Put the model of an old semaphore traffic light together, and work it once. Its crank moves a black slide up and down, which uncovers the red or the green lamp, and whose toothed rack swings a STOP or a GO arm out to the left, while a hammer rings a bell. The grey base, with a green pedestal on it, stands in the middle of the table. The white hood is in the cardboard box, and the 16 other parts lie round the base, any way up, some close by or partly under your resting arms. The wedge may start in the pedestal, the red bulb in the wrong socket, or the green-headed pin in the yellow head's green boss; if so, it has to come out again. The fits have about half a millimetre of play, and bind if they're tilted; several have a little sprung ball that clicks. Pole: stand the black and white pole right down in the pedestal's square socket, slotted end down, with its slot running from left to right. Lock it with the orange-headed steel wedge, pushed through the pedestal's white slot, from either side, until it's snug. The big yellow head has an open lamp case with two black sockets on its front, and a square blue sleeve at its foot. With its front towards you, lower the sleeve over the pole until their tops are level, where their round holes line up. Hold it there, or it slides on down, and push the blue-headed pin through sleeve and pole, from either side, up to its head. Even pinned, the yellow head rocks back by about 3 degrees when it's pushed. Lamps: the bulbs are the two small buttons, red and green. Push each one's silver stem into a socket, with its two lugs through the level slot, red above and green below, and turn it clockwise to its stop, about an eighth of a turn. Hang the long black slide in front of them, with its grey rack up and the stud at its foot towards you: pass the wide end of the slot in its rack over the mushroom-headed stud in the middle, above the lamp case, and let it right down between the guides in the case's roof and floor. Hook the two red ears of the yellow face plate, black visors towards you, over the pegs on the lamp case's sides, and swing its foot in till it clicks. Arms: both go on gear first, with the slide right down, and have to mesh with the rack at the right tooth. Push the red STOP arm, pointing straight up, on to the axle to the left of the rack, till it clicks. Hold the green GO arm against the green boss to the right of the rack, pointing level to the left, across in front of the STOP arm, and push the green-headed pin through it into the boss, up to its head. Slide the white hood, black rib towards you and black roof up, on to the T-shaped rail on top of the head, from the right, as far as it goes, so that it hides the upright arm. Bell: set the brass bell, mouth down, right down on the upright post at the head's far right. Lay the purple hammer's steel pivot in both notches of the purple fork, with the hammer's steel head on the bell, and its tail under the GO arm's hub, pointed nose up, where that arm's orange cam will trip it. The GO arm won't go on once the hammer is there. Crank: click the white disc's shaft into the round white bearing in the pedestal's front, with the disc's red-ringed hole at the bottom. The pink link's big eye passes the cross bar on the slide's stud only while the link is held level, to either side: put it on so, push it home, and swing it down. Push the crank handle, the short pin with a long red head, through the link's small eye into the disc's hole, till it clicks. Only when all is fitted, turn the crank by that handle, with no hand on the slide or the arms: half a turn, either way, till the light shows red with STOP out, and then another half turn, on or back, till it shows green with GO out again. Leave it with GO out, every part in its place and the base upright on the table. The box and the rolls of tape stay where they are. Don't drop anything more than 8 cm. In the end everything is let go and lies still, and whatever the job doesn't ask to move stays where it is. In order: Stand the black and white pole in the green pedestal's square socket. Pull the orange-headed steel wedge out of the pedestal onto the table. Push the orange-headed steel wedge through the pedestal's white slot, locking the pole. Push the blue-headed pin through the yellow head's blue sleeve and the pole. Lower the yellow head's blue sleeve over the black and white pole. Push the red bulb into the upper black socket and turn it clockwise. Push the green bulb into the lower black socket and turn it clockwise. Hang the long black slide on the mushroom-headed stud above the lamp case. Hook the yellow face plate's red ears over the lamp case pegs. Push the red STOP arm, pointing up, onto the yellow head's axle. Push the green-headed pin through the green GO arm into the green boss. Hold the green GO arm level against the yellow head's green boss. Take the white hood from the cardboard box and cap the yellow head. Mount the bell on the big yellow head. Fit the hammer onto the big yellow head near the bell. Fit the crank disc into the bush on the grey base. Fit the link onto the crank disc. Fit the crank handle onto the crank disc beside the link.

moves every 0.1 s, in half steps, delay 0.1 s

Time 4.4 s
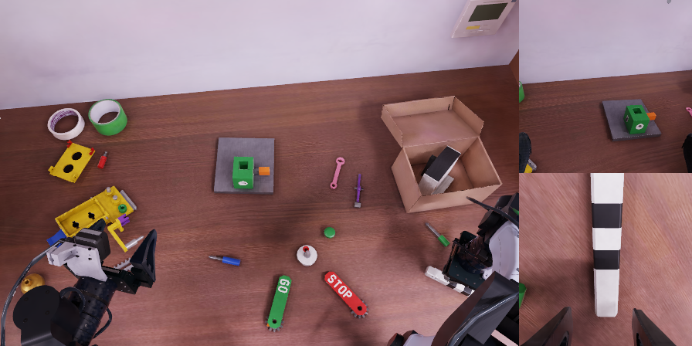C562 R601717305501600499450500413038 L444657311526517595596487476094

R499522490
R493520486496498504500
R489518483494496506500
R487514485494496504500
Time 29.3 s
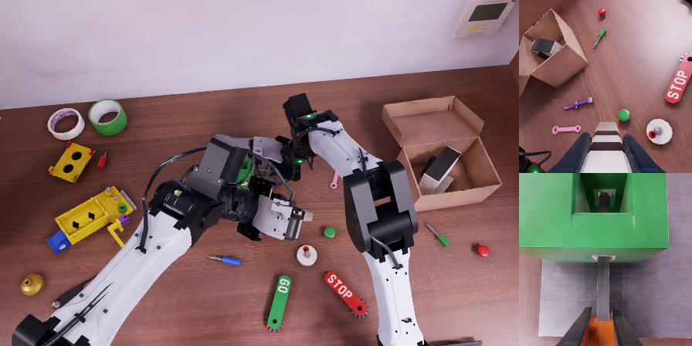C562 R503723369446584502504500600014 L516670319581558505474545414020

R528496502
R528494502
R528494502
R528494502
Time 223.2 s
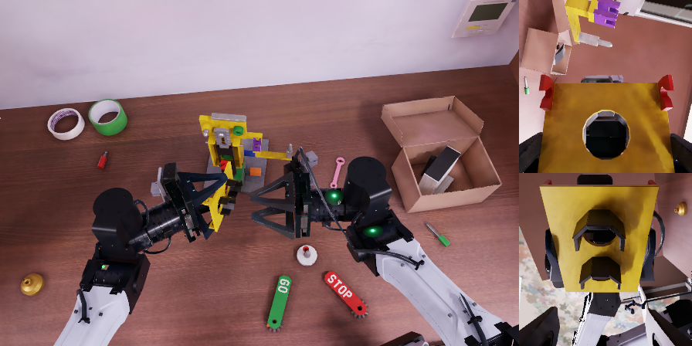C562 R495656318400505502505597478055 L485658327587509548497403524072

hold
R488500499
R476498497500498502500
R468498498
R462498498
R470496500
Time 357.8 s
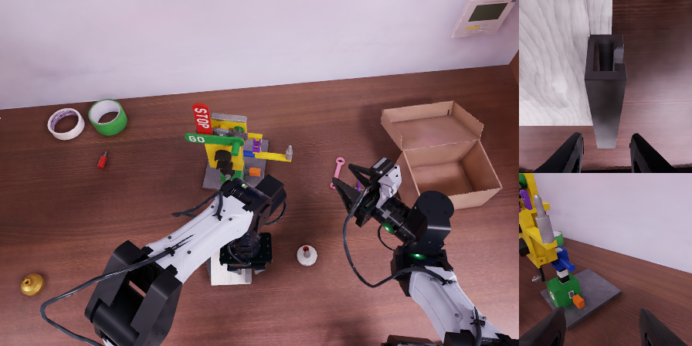C562 R539676345434507575575505565047 L492715305500597475600501503030

L498514494
L498516494
L498516492
L498516492
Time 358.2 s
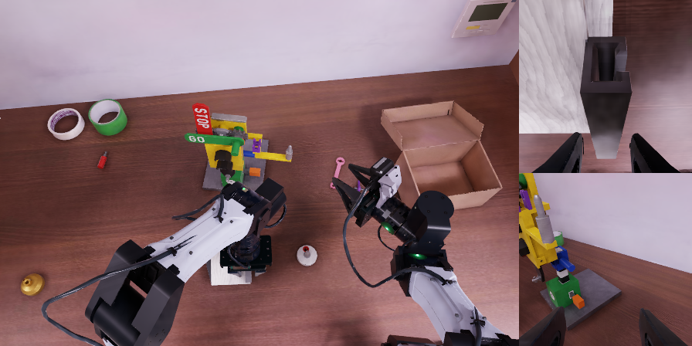C562 R539676345434507575575505565047 L492717305500597475600501503030

L498510494
L498506496
L498504498
L498504498
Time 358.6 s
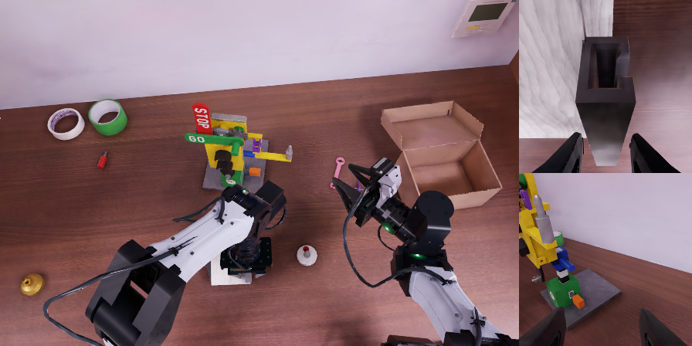C562 R539676345434507575575505565047 L492718304500597475600501503030

L498504498
L498504498
L498504498
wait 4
L500500500500500500470
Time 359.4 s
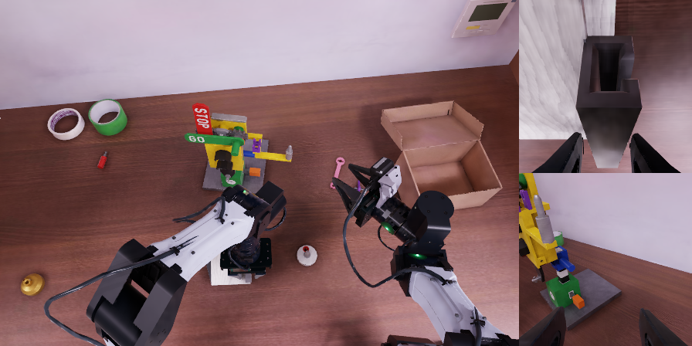C562 R539676345434507575575505565047 L492718304500597475600501503030

L500500500500500500470
L500500500500500500488
L498500500500500500488
L500500500500500500487
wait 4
R491500487492496505487 L500494500
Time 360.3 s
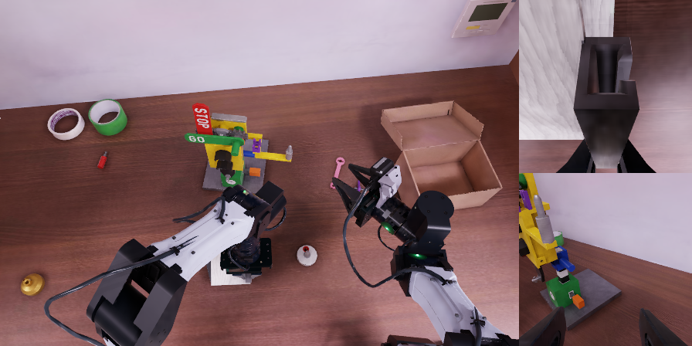C562 R539676345434507575575505565047 L492718304500597475600501503013

R482500475481494511487 L500488500
R469494448465488522493 L500472500
R458480429454484531500 L502454502
R445474414448480539500 L502438504502502496490
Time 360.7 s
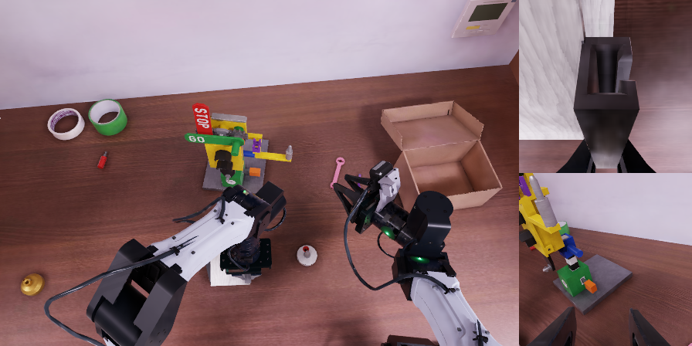C562 R538680339433518572574526563034 L490717302498596472600503503013

R440470408443476545500 L509424517507504488490
R438474406437476546500 L511428515510516473490
R438474404435476548500 L513432511511526459490
R436476404433476548500 L512438505511536447490
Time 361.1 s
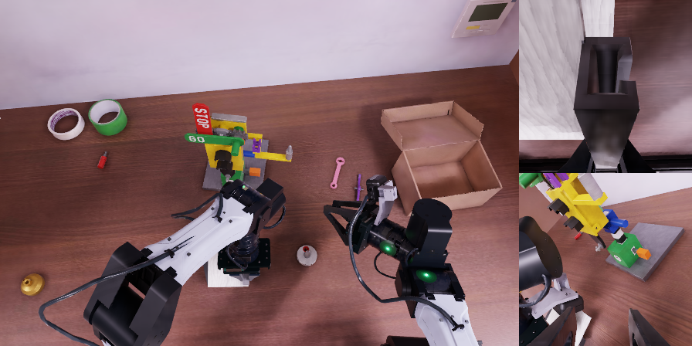C562 R530679325422526558559561553034 L491711302502596471600497498013

R438476402431476548500 L504450494510542442490
R438480400429474550500 L505458488512548441490
R440480398427474550500 L507458488514550439490
R442494396421474547500 L511454489520552437490
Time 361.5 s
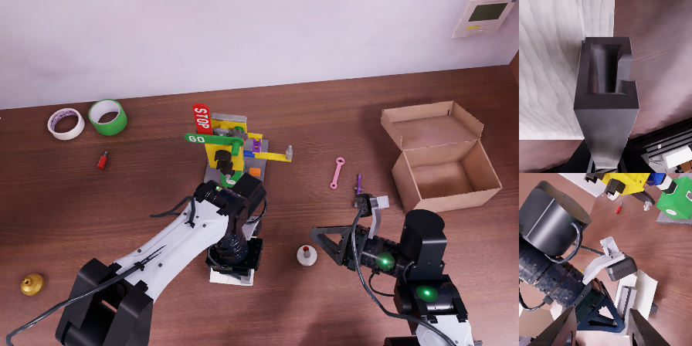C562 R521674311411521541537586535034 L491707300522593471594472480013

R446510395413474545500 L511452489526550435490
R457518411422480537500 L511450489530550436490
R468518430432484528500 L511448491534548436490
R481520455451490517500 L513448491538548436490
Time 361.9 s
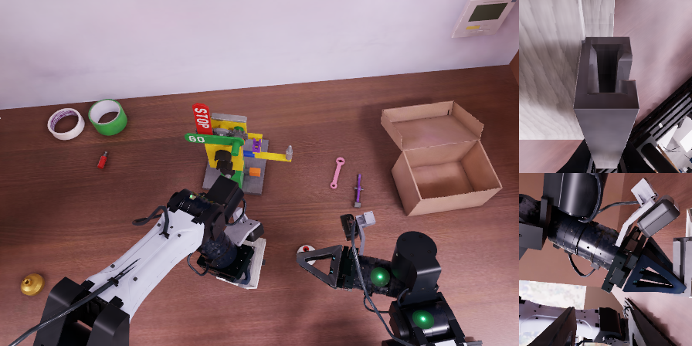C562 R514672299405514527518598512034 L491705299539588472578453460013

R490522473465492508500 L511448491540546436490
R493520482480494505500 L511446491544546439490
R495520484488494503500 L511444491548544439490
R495520484490494501500 L511442491554542439490
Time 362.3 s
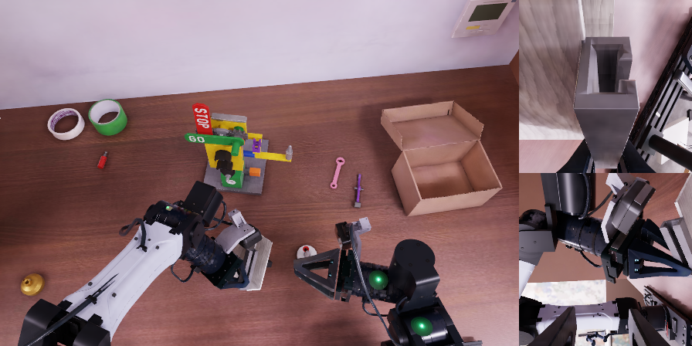C562 R513672296404512524512599498034 L491701297556579476554443438013

R495522484492494502500 L509442491556540441490
R495514486496494500500 L507442490558538443490
R496508492 L505442488560536444490
R498502496 L505442488562534444490
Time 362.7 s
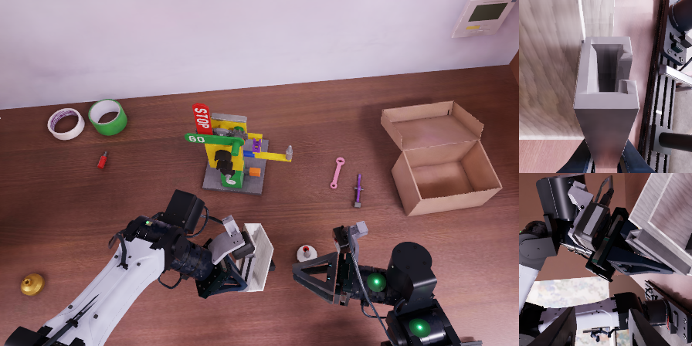C562 R513674295403512521512599495034 L490697295572567482525451417013

L505440488563532446490
L503440488565530448490
L501440488567528448490
L503446490559522456490
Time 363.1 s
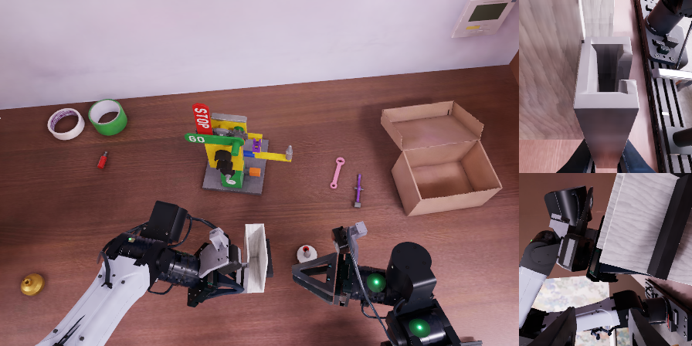C562 R512675294403513521512599494034 L489693293584554488505472404013

L503450490548518463490
L504456494534514472490
L504462498523508479490
L504468500517506485490
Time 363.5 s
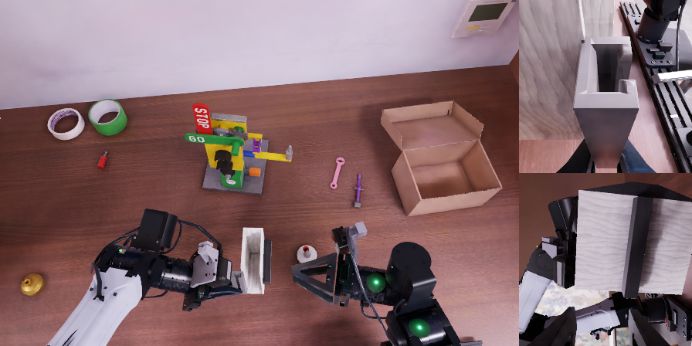C562 R512675294403513521512599495034 L489691291588546490496487401013

L502470500513504487490
L502472500513502487490
L502472502511502489490
L502476500509502491490
